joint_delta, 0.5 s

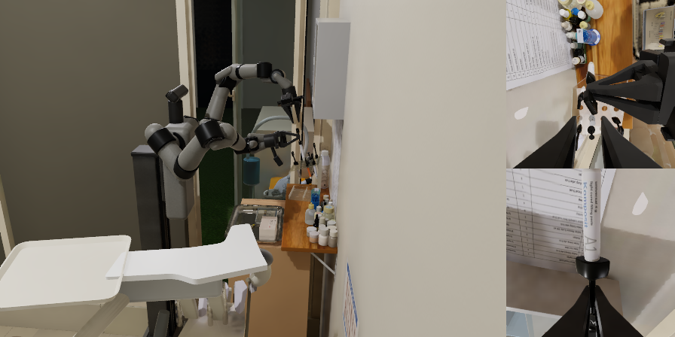R joints 42 155 92 -141 -67 19 -86, 486 9 309, 98 -3 18, 6 98 -19, 4. L joints 20 159 91 -95 71 42 -76, 476 21 375, 26 -20 -94, -96 8 -28, 20. Camera 487 -1752 810, -10 93 -34, 99 10 0

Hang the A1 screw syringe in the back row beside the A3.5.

R503500502502499498500496 L504503499501500504501499
